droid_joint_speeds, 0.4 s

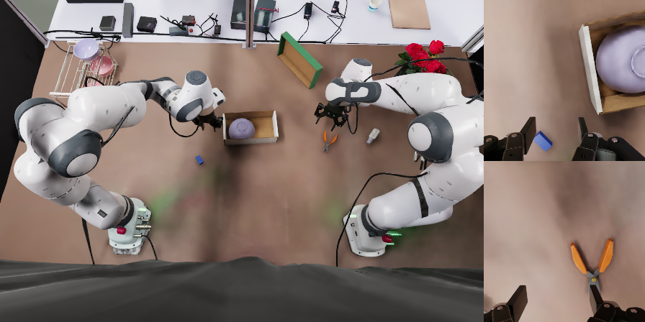R joints 8 13 8 -132 14 131 32, 430 -360 89, -28 14 -95, -44 -90 0, 74. L joints -34 7 -9 -132 0 137 -35, 377 181 141, -4 -1 -100, -12 -99 1, 52. Camera -147 4 1219, 32 2 -95, 3 -100 -1

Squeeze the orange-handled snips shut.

[-0.05, 0.01, -0.05, -0.01, -0.05, -0.03, -0.24, 0.09, 0.01, -0.03, -0.01, -0.05, -0.01, 0.03, 0.18, 0.41]
